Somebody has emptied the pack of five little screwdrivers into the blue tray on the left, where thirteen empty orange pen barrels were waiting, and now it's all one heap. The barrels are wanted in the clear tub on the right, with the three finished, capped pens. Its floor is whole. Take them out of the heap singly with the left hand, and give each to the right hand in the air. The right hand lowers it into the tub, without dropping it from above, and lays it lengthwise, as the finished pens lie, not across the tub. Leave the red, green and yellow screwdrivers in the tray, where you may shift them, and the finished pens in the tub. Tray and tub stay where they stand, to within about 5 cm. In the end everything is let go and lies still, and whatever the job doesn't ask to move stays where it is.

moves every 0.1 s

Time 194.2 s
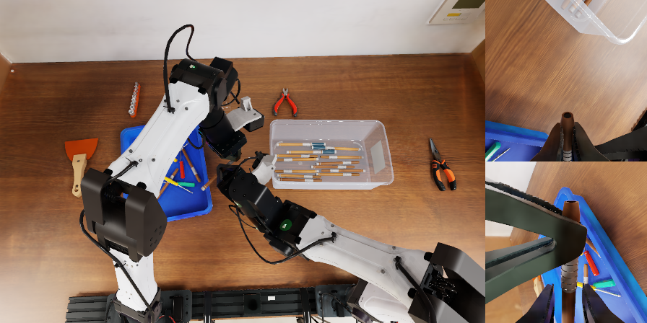C569 R489658308448549570546585475020 L496656311532592478557463426007

R500501500500500500480
R500500499500499500493
R500500499500499500493
R500500499500499500493
R500500499 L500502500499501500518
R500500499 L500502500499501500518
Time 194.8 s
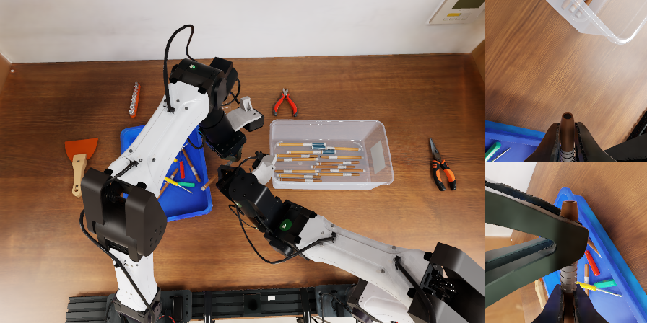C569 R489658308448548570546585475008 L496657311532592477557463427017

L500501500500500500513
hold
L500497500
L500497499
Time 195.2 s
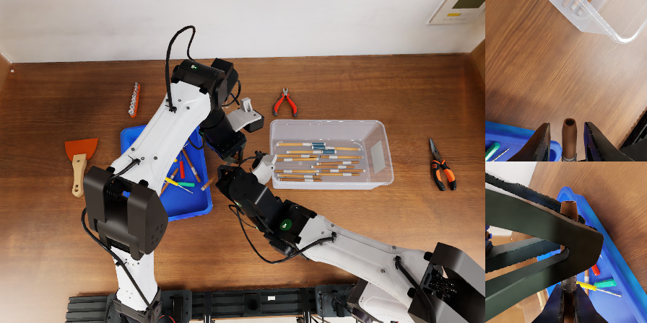C569 R488658308447548570546585475008 L496657311531592477557462427024

L497490501503499499500
L494483503505498498500
R506501501499502500493 L489478505507493498500
R511502502497503499493 L485474507509489498500
R524502505493507499493 L480481507508482500500
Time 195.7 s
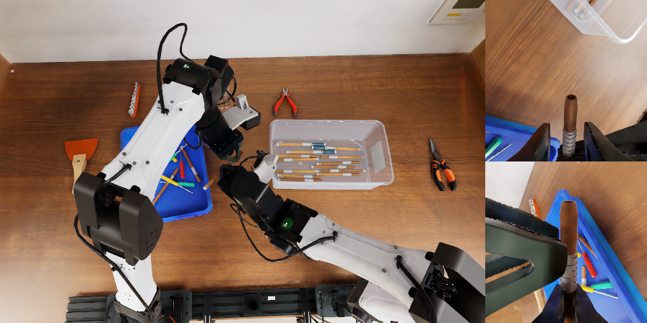C569 R491659308450551570547584473008 L494654312534593482560464429024

R534501507490510500493 L478492507505477502500
R539497510489513502493 L478501504501475504500
R539496510489514503493 L479505503500474505500
R528496507492510504493 L483501503500479504500
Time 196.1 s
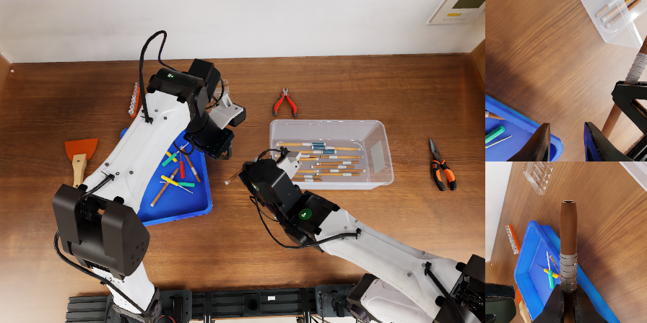C569 R505661311461561569545578457008 L489656313533594490576468443024

R526493508492510505493 L482499503501479504500
R531495509490511504493 L481500505502478503500
R525493509492510504493 L483499504502481503500
R524489511493510505493 L482499504501480503500
